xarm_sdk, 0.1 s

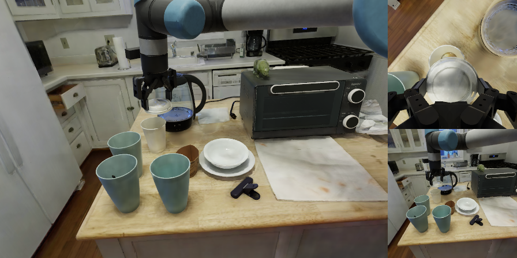R 852 186 182, 14 2 -99, 9 -100 0, 79. Camera 302 466 409, 70 -53 -48, -63 -77 -6
arm.set_servo_cartesian([852.0, 185.7, 182.1, -179.8, -7.8, 5.3])
arm.set_gripper_position(791)

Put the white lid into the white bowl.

arm.set_servo_cartesian([842.5, 174.3, 174.1, -179.8, -7.9, 5.4])
arm.set_gripper_position(390)
